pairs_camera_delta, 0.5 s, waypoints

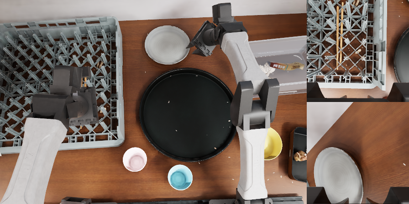R 145 -201 974, -31 -12 94, 76 57 32, 30. L -191 55 755, 2 -1 100, 99 -11 -2, 37. Camera 902, -2 -36 -93

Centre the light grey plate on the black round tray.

R: position x=-18 y=-4 z=+35 rotation rx=+0.9 ry=+0.0 rz=+0.4 grip=-1 | L: position x=+33 y=+72 z=-14 rotation rx=-3.4 ry=-1.5 rz=-1.6 grip=-1
